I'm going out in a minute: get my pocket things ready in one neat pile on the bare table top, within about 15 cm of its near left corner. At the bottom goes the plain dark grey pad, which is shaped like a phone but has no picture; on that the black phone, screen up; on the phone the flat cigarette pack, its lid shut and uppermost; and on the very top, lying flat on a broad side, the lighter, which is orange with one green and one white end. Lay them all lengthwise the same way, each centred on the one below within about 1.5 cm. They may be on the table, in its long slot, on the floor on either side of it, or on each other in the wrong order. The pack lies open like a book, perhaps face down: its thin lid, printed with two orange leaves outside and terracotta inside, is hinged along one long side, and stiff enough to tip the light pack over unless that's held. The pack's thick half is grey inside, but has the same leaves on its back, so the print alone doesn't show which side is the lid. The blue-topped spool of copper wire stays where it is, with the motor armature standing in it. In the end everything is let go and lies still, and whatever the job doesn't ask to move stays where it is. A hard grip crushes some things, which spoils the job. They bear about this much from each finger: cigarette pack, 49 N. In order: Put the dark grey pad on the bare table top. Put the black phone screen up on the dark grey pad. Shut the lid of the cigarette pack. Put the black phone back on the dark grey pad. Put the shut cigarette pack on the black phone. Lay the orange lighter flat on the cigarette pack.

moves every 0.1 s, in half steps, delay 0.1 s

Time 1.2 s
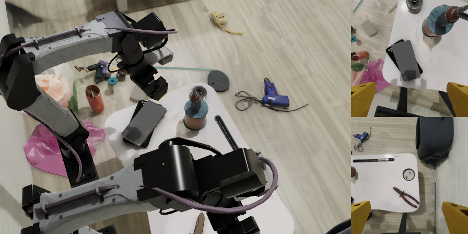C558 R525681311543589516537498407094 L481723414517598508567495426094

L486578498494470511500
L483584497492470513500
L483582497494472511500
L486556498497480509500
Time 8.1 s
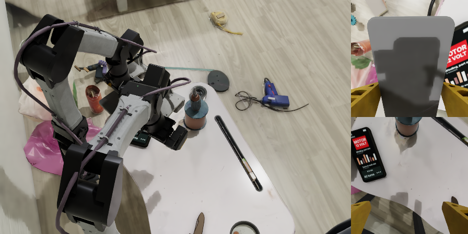C558 R487732378516598513585493447094 L460758435502600501565500424076

R467524584505486503500 L480462590505550491490
R467524586503486504500 L476462591505548491490
R465526586503486506500 L485466573507540491490
R463526587505484505500 L495470557506532489490
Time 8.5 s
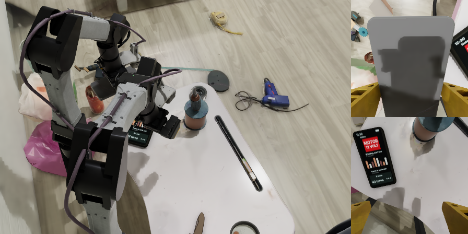C558 R483739388513599510589493454094 L454756446502600500549499413076

R461528585505482505500 L508474537504522489490
R461528587503482506500 L513478528504514489490
R461528587503482506500 L514478522505508491490
R462526579503482506500 L514478522505506491490
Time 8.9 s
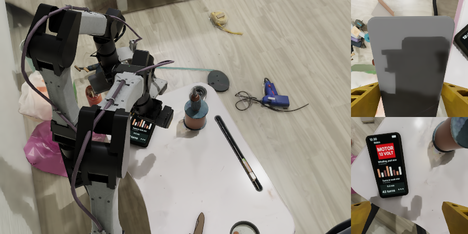C558 R477746400510599510592494461094 L453755448502600500541499409076

R469518560503484506500 L514478522505504491490
R475518546503488504500 L514478522505502491490
R480518538503490504500 L511482520503502491490
R481520535503492504500 L506490511501500494490
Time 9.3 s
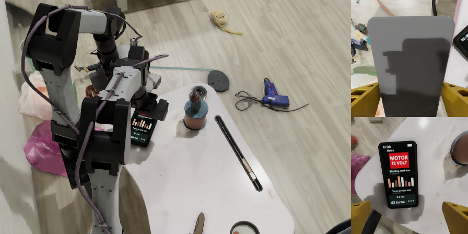C558 R474751406508599509594495466094 L455753450505600501540499408076

R483518533505492503500 L503496506
R487510532506492501500
R489506530506494501500
R490506528506494501500
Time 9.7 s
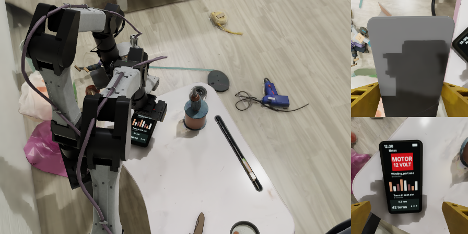C558 R473755407507599507595496468094 L455752450507600501540498408076

R492508526508496501500
R492512524506496501500
R491516518504496501500
R490516512
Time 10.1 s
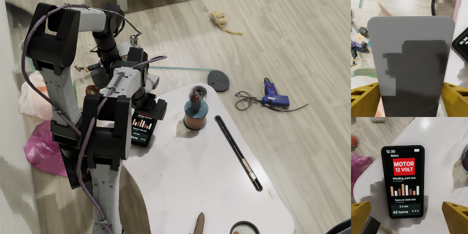C558 R473756409507599510595496468094 L455752451507600501540498408076

R489512510
R491510507
R491510507
R489510508
R489510508
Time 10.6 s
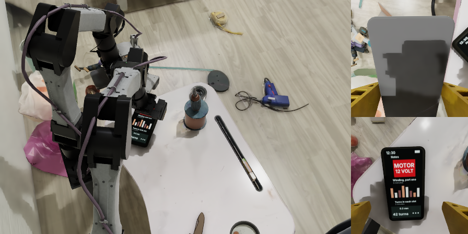C558 R473757409507599511595496468094 L455752451507600501540498408076

R491506506
R495502505
R499498504
R501496504
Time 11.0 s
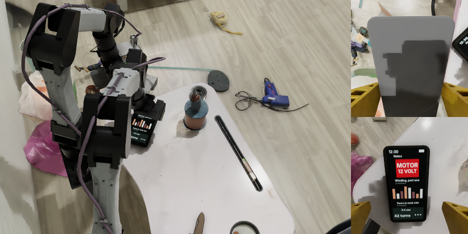C558 R472758409506599510595497470094 L455752451507600501540498408076

R500498502
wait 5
R502528498500498500500
R503556495500496500500
R501572484496496501500
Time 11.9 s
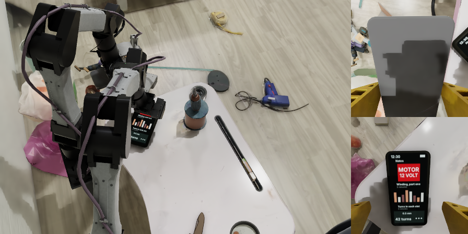C558 R472759413507598516596498471094 L455752451507600501540498408076

R499578470488496502500
R502552473490498502500
R503526481494500501500
R504510485
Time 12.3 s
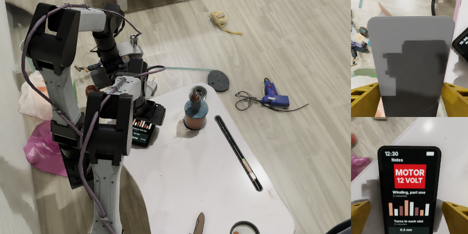C558 R472768411506599513596498472094 L455752451507600501540498408076

R504508485
R504508485
R504508485
R502510490
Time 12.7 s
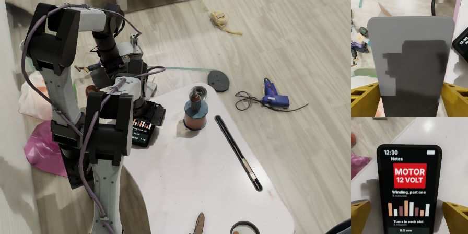C558 R472768410506599512596497473094 L455752451507600501540498408076

R501512494
R502516498
R501518496
R501524496
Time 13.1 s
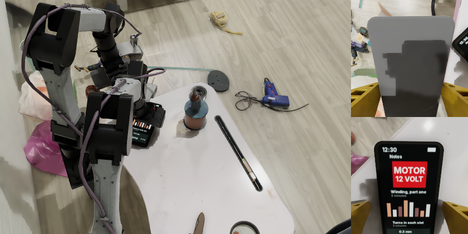C558 R472769410506599513596498472094 L455752451507600501540498408076

R499528494
R499522494
R501516492
R501508496
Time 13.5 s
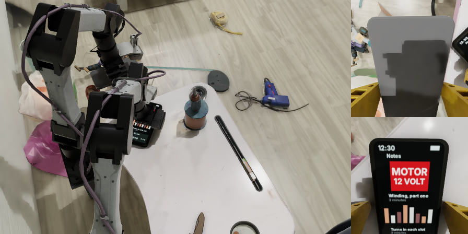C558 R472772409506599512596497472094 L455752451507600501540498408076

R501508496
R500506498
R499508496
R500506498
R500506498
R500502498498500500460
R502500500500500500460
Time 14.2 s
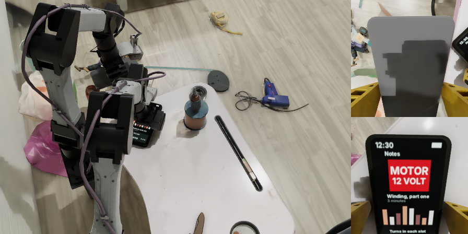C558 R472773409506599511596497472083 L455752451507600501540498408076

R500498500500500500460
R500500500500500500460
R500500500500500500460
R501470508504500499490
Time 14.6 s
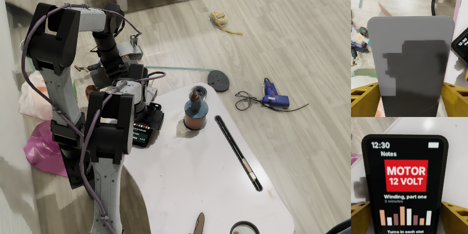C558 R472773409506599511596497472083 L455752451506600501540498408076

R504440514508500497490
R505412521514500496490
R506412527515500496490
R517412507517498489490 L512506474
R528412487520496483490 L526514449
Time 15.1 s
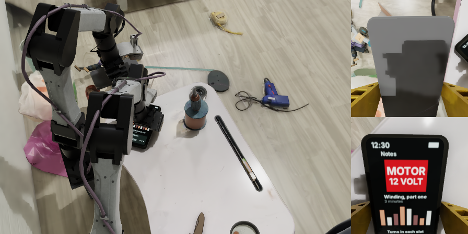C558 R472771407506600508596497473083 L455752451506600501540498408076

R538416460517498477490 L535522424500500500490
R549426448514500474490 L541520413
R544438469513500478490 L527508439
R547444464511504480490 L523508442504494497490
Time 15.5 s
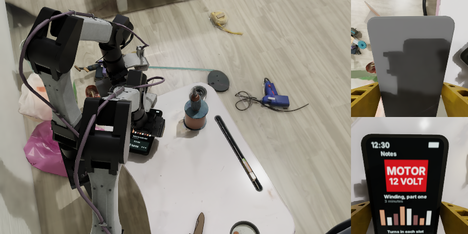C558 R475767396512599509596490475083 L461756440506600499538497408076

R548446458511506482490 L527512437506494497490
R541444467512506486490 L523512440
R546442469513510490490 L523514438
R547446462513514492490 L526516433502494498490
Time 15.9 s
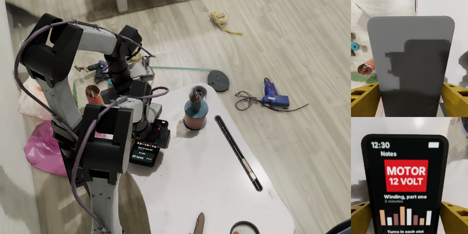C558 R479766387516598508595487473083 L465758432506600502539499408076

R540450469511512492490 L519512442
R541450467512518498490 L521514438501494496490
R541448467513520504490 L523516438503494495490
R536450474515518504490 L519514440
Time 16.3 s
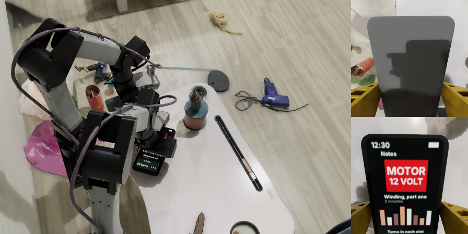C558 R484764378515599506593488465083 L470760424507600502538499407076

R531452477513518508490 L511520452500494498490
R521456478512518510490 L507522465502494498490
R519460477512518510490 L505524465
R520460483511518508490 L501524465
